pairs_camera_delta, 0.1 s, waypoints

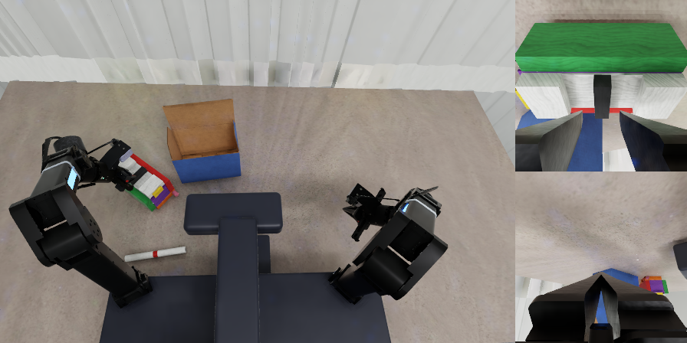R 259 114 869, -57 -2 82, -60 69 -40, 0. L -394 10 917, 30 5 95, -81 -51 28, 36. Camera 945, 1 -49 -87

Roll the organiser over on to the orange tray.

R: position x=+0 y=+0 z=+0 rotation rx=+0.0 ry=+0.0 rz=+0.1 | L: position x=+2 y=-1 z=+8 rotation rx=+0.0 ry=+0.0 rz=-0.1 grip=+1
